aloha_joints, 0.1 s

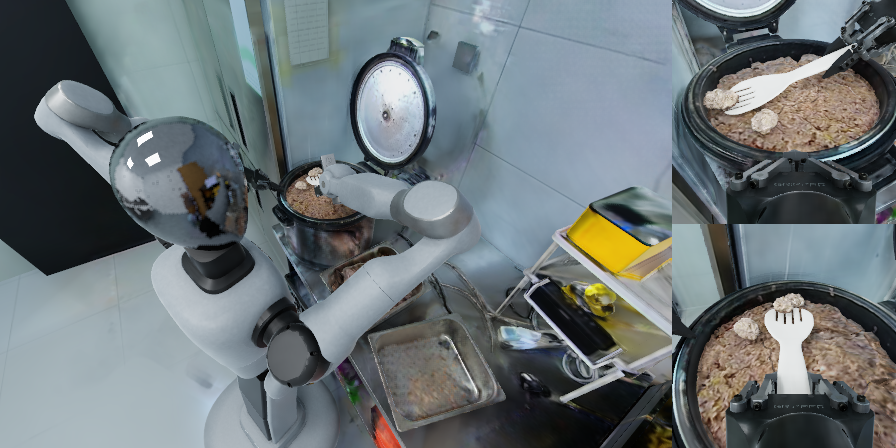R joints -124 -79 95 103 131 -23 20, 475 201 312, 40 59 -70, 85 -53 4, 34. L joints 53 49 22 -122 -97 -14 33, 387 344 289, 62 -49 -60, -63 -78 -1, 0. Camera -105 -402 1019, 50 47 -73, 68 -73 0
[0.933, 0.854, 0.382, -2.136, -1.699, -0.241, 0.581, 0.00, -2.168, -1.371, 1.665, 1.798, 2.284, -0.394, 0.348, 0.33]

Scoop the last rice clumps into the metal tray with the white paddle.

[0.939, 0.853, 0.384, -2.139, -1.698, -0.235, 0.579, 0.00, -2.174, -1.383, 1.666, 1.784, 2.284, -0.395, 0.346, 0.00]
